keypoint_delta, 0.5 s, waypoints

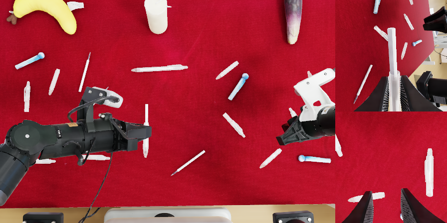R 285 747 4, -19 98 -6, 88 20 44, 26. L -52 647 -7, 81 58 9, 59 -79 -19, 10. Camera 853, -1 100 5, 100 1 0

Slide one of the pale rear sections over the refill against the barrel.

R541556491544514507541497515 L500500500494508502506492498
